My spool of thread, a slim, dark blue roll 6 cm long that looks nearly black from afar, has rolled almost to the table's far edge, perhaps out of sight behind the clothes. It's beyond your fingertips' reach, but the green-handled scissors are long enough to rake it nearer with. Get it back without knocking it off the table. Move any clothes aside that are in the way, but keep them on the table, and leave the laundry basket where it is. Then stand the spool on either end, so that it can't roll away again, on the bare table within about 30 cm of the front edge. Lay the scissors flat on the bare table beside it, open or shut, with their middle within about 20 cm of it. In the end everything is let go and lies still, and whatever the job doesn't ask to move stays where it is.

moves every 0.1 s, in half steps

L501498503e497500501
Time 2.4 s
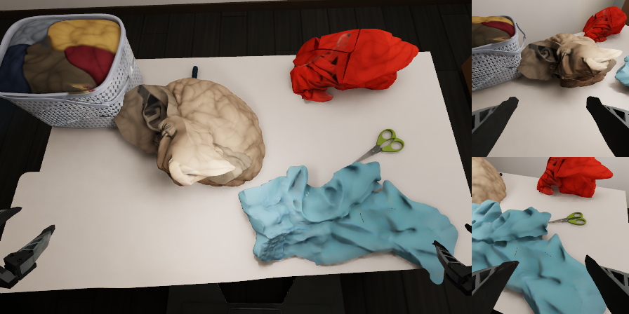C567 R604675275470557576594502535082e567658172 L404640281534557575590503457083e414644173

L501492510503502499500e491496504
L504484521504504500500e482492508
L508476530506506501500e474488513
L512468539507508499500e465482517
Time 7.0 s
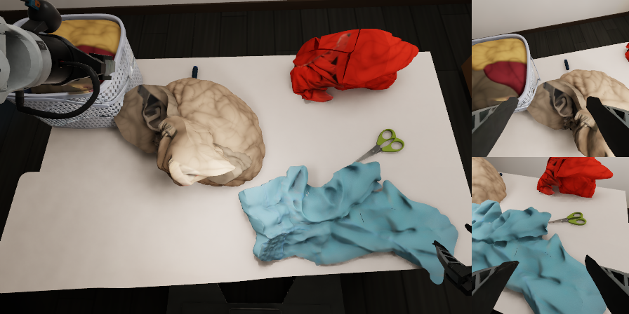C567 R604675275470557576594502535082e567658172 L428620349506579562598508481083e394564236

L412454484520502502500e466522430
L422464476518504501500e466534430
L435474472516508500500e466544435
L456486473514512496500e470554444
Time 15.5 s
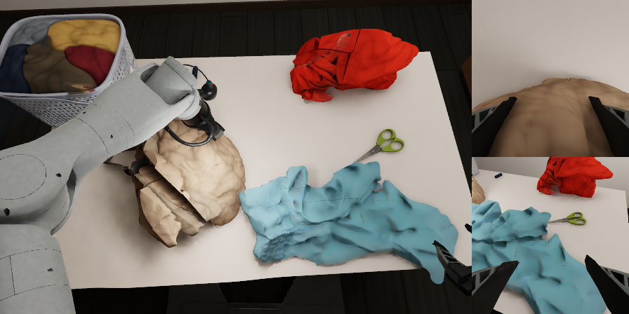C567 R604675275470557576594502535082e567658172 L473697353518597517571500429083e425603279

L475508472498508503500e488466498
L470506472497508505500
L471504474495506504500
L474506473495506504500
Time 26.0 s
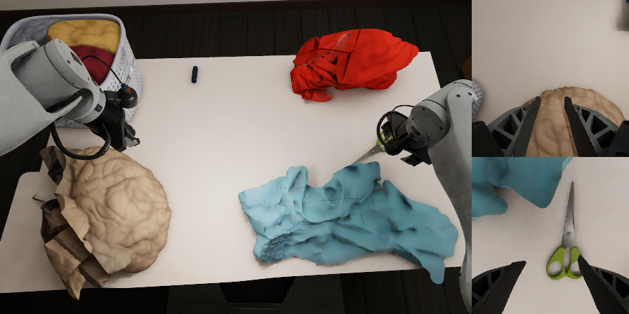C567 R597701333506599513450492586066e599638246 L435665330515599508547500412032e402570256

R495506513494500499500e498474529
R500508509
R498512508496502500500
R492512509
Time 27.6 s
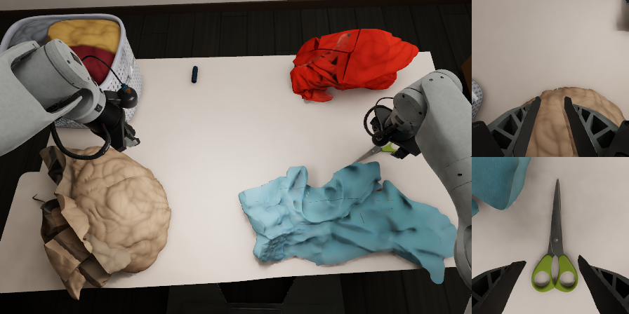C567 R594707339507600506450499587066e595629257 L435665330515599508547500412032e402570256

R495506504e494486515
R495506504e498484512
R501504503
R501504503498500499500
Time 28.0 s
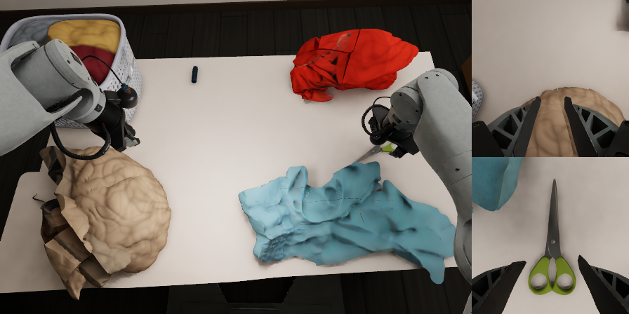C567 R593708340507600505450499587066e594627259 L435665330515599508547500412032e402570256

hold
hold
hold
hold
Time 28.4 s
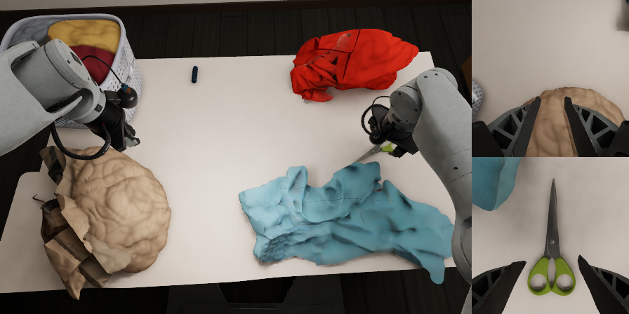C567 R593708340507600505450500587066e593627260 L435665330515599508547500412032e402570256

R499512502500500500476
R499524502500502500476
R500530500498502499486
R501526498
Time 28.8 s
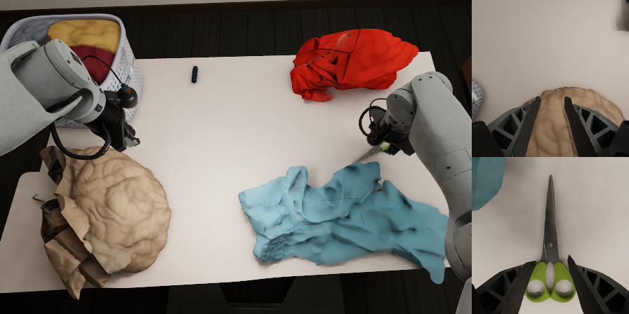C567 R593712341508600505451500587043e592628261 L435665330515599508547500412032e402570256

R499520497
R501518498
R499518497
R499512497
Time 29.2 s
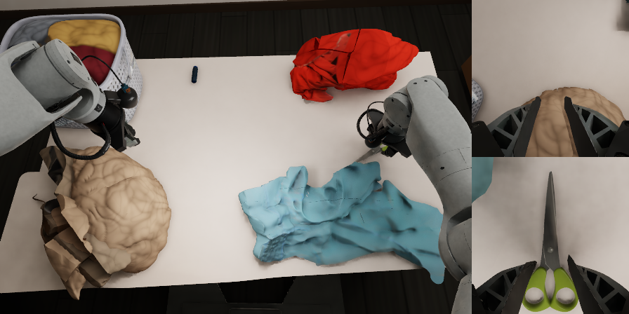C567 R593715341508600505451500587042e590629261 L435665330515599508547500412032e402570256

R499506497
R500502500500500500460
R500502500500500500460
R499502497500500500472
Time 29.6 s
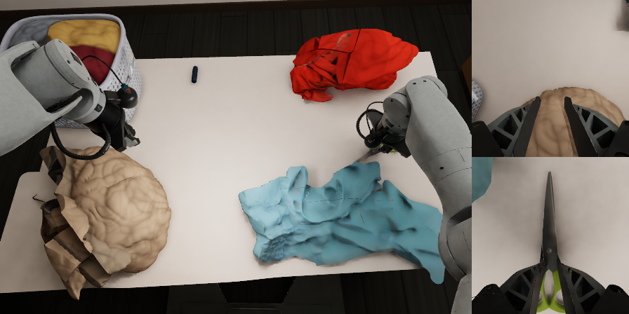C567 R593715341508600505450500587017e590629261 L435665330515599508547500412032e402570256

R499500497500500500484
R501498498500502500484e503492502
R501498498500502500484
R503488502
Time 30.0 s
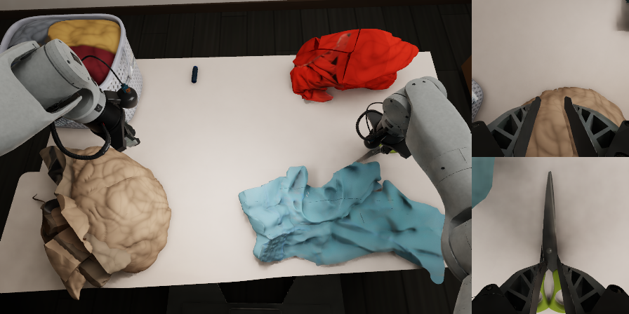C567 R593715340508600504451500587017e591628261 L435665330515599508547500412032e402570256

R502476504
R501468507
R501468507
R501468507
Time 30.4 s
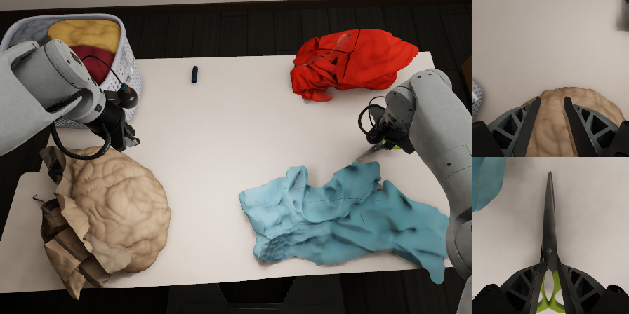C567 R593710341508600504451501587017e592626262 L435665330515599508547500412032e402570256

R501468507
R501468507
R499468506e509476505
R500480504e507480504
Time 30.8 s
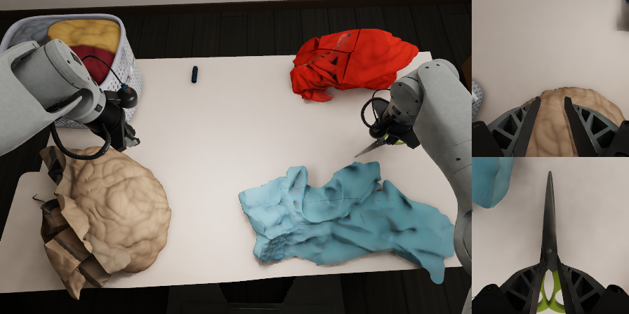C567 R592704342508600504451500587017e593624262 L435665330515599508547500412032e402570256

R505492503
hold
hold
hold
R498496503501496498490e499498502
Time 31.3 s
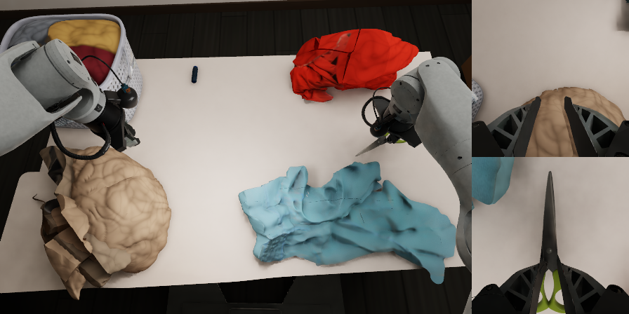C567 R593703342508600504451500587017e593622263 L435665330515599508547500412032e402570256

R490484517504488489490e495492509
R480464539509474475490e487482518
R462442559514462464490e481470526
R448420571519454455490e475460532
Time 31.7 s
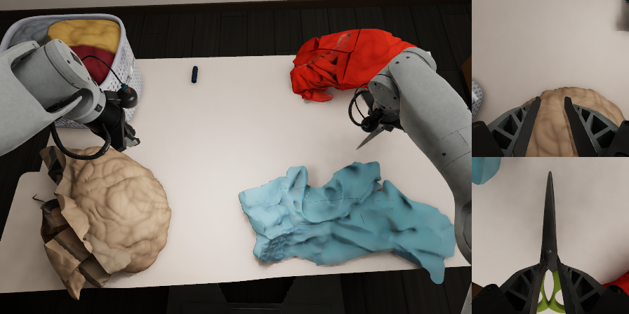C567 R589695351527595515435506576017e591618266 L435665330515599508547500412032e402570256

R436400581524446447490e472452533
R422382584527440440490e470444533
R404370583532436435490e467436534
R392362572533432434490e467430530
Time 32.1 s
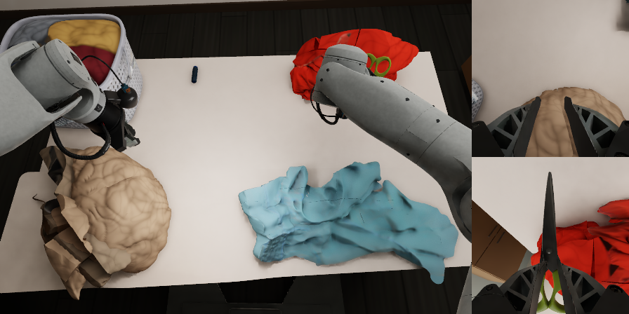C567 R573670368551570551416528546017e585607272 L435665330515599508547500412032e402570256

R383364555534432432490e468426523
R378372536535434435490e467424518
R375388517531438437490e468424512
R386406497528442442490e469426505
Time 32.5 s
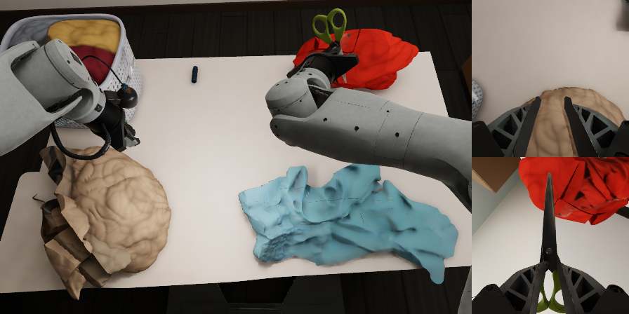C567 R549645375542530586422560517017e579592275 L435665330515599508547500412032e402570256

R401426485524448447490e474432501
R421446478520456454490e479440497
R436464475515464462490e481450496
R457478475509474473490e487462495
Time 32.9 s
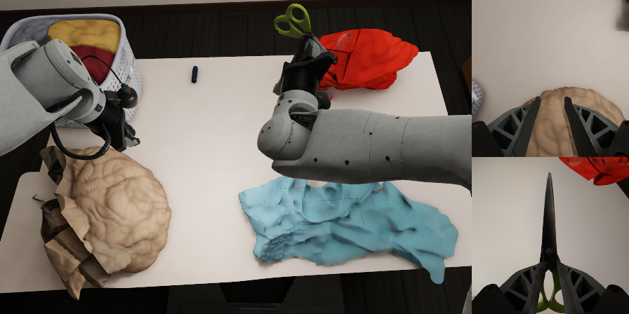C567 R535635371522509597438579507017e574582275 L435665330515599508547500412032e402570256

R475488483504484484490e493476496
R490494494501494494490e497490498
R496496500
R496498500
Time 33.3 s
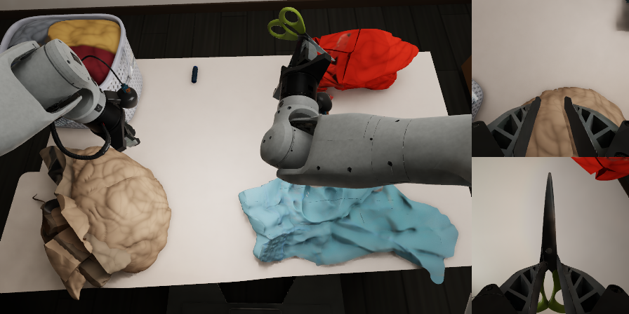C567 R532634369516506599444583504017e574579275 L435665330515599508547500412032e402570256

R496498500
R496498500
R496498500
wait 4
L501500507504502500500e500502500
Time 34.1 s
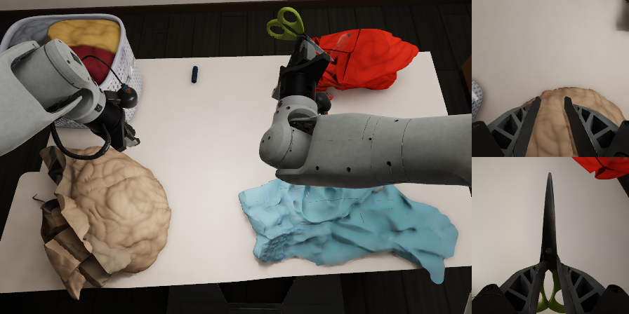C567 R531634369516506599444583504017e573579275 L435665331515599508547500412032e402570256

L504494530512510502500e502502504
L509486561524522507500e507504511
L520476590535532511500e513504517
L536466606543542513500e518506522
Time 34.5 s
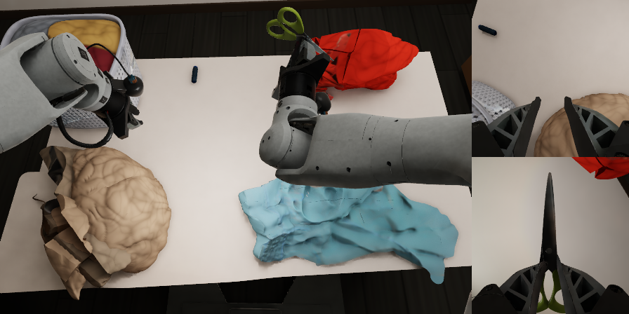C567 R531634369516506599444583504017e573579275 L438661345513596526529522407032e404571258

L558452616550550513500e522508526
L581438620554556510500e524510530
L606428613554562510500e528514532
L627422596555566508500e530518533
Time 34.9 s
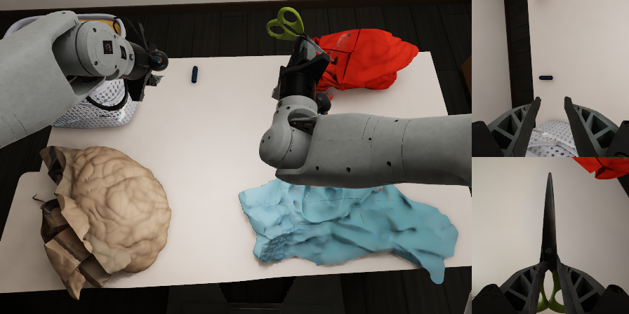C567 R531634369516506599444583504017e573579275 L456646370524580555486559420032e408573264

L645420573553568505500e530520533
L651424547548568504500e531520531
L651430522544566504500e531522531
L644442497537564503500e530524528
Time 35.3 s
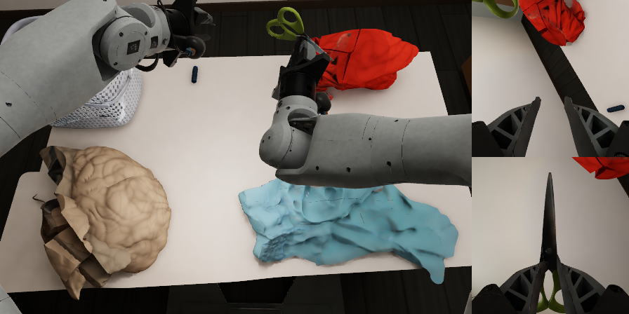C567 R531634369516506599444583504017e573579275 L487630378552560561453579462032e414577269

L631454480531560502500e527524525
L613466468524554502500e527522522
L592476463518546501500e523520520
L572484467513536501500e519516515
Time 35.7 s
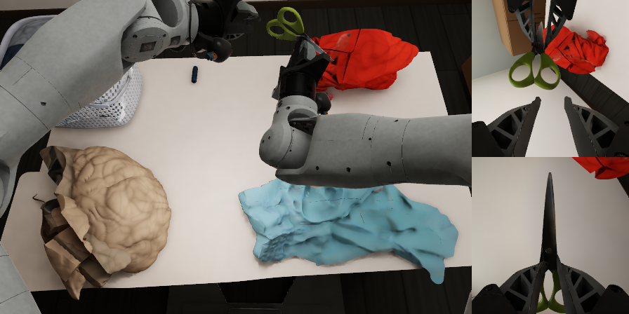C567 R531634369516506599444583504017e573579275 L507622372570552549444582494032e419580273

L549494475509526500500e515514511
L528498484504514500500e508508507
L510502494e503504502
L504502498
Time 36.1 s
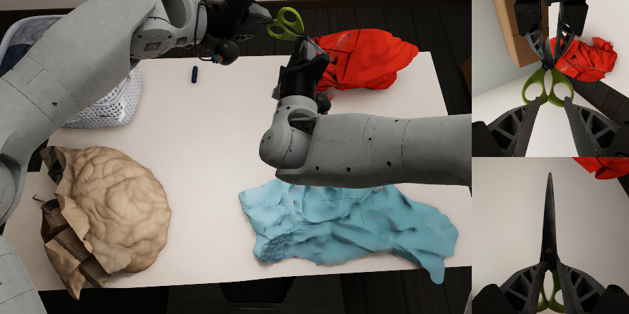C567 R531634369516506599444583504017e573579275 L513621369575550542443582504032e420582275

L504502498
L504502498
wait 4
L509504505503498499500
L513506510
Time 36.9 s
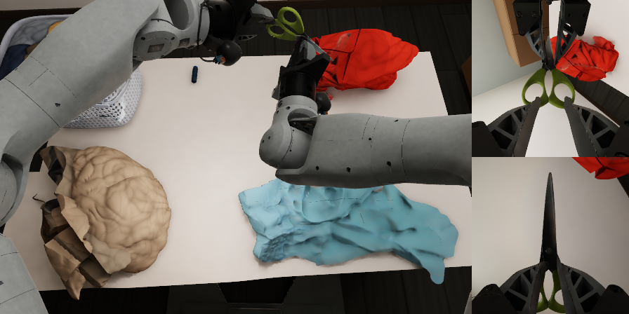C567 R531634369516506599444583504017e573579275 L515622369575550543443582504032e421582275

L510508506
L508506509502496501500
L510506510
L510506506502498501500
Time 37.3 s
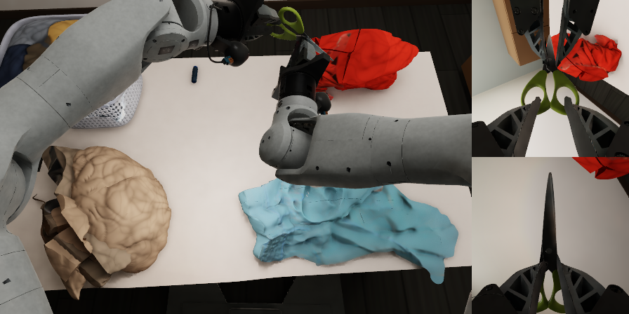C567 R531634369516506599444583504017e573579275 L517623370575549545443582504032e423583276

L508506509
L507506511501496498500
L506506510
L505506507
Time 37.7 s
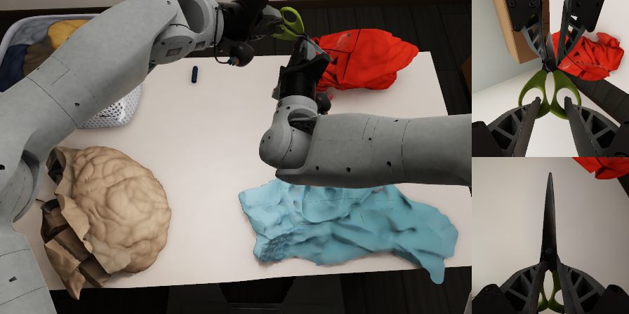C567 R531634369516506599444583504017e573579275 L519624372574549546443582504032e425584277

L505504507
L506504506502498501500
L505504507
L504504505
